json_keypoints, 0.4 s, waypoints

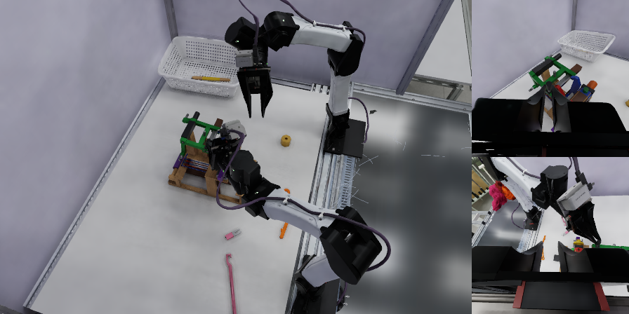R 256 -3 376, -20 94 -28, 97 15 -17, 29. L 369 62 275, 71 -70 -1, -70 -70 -16, 10. Camera 126 621 1074, 16 -55 -82, -96 -28 -1
{"right": {"points": [279.6, -115.3, 409.5, 232.3, -6.3, 379.7, 279.9, 1.1, 371.5]}, "left": {"points": [283.8, 146.9, 275.9, 358.5, 51.8, 272.4, 379.6, 73.1, 277.3]}}

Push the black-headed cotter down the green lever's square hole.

{"right": {"points": [279.6, -115.1, 409.4, 232.0, -6.2, 379.8, 279.7, 1.4, 371.5]}, "left": {"points": [281.5, 147.2, 281.0, 359.0, 55.0, 281.1, 372.9, 68.9, 284.4]}}
